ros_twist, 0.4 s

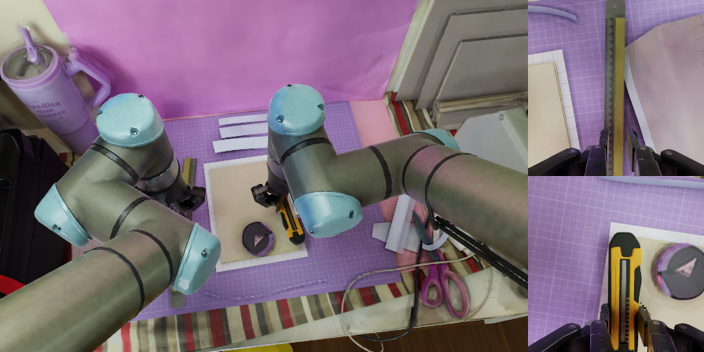R 453 -75 53, 0 0 -100, -21 98 0, 31. L 452 141 62, 0 0 -100, 11 99 0, 23. Camera 149 2 779, 45 -5 -89, -10 -100 0

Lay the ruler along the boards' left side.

right_twist: {linear: {x: 0.026, y: 0.022, z: -0.008}, angular: {x: -0.01, y: 0.00, z: -0.26}}
right_gripper: {position: 0.000}
left_twist: {linear: {x: 0.000, y: 0.000, z: 0.000}, angular: {x: 0.00, y: 0.00, z: 0.00}}
left_gripper: {position: 0.023}
